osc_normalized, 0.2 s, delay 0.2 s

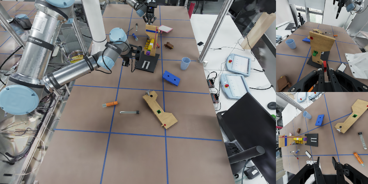R 316 -418 344, 10 44 -89, -20 -87 -45, 49. L 444 142 271, -4 -71 -70, -99 -8 14, 11. Camera 414 -1141 1008, -3 58 -82, 100 6 0

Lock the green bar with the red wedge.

[0.000, 0.000, 0.000, 0.000, 0.000, 0.000, -0.11, 0.035, -0.128, -0.014, -0.086, -0.088, -0.105, 0.99]
